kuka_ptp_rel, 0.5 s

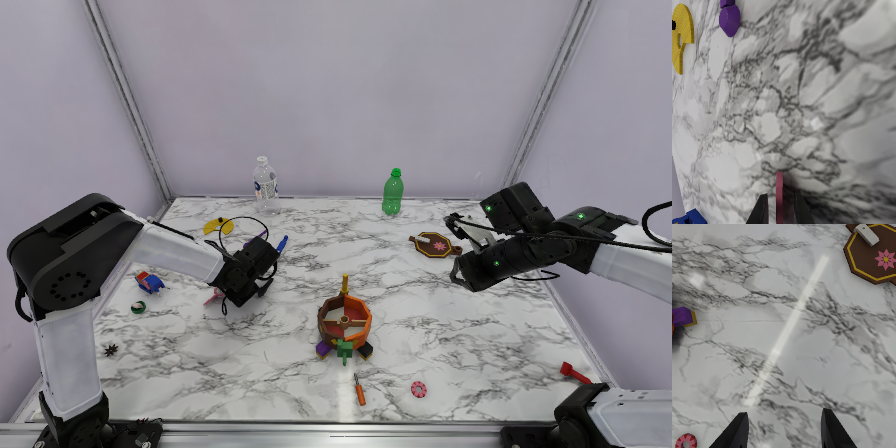R joints 30 66 56 -48 1 2, 254 -255 177, 47 25 -85, 47 -88 0, 39. L joints -39 110 56 -16 -41 7, 359 258 22, 61 37 -70, -38 -64 -67, 17. Camera -174 1 659, 77 -1 -64, 0 -100 1

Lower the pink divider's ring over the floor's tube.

R: GRIP(38.7)
L: PTP_REL {A1 0.04, A2 0.09, A3 0.07, A4 -0.02, A5 0.20, A6 0.08}
L: GRIP(0.0)
